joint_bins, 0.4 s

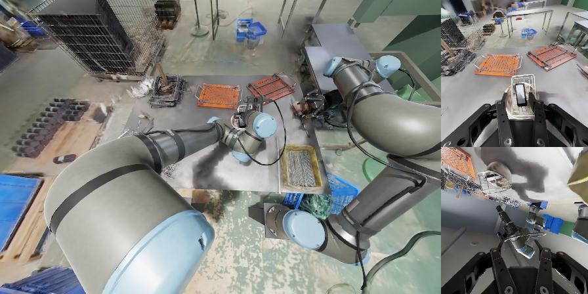R joints -106 -130 -65 -159 142 -15, 498 -342 266, -38 92 -9, -86 -39 -33, 67. L joints -124 -106 -114 -12 121 -26, 528 -77 194, 74 11 -66, 7 -99 -9, 53. Camera 66 6 753, 41 6 -91, 6 -100 -4

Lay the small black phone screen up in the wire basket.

128 128 128 128 128 128 194 128 138 126 120 128 128 152
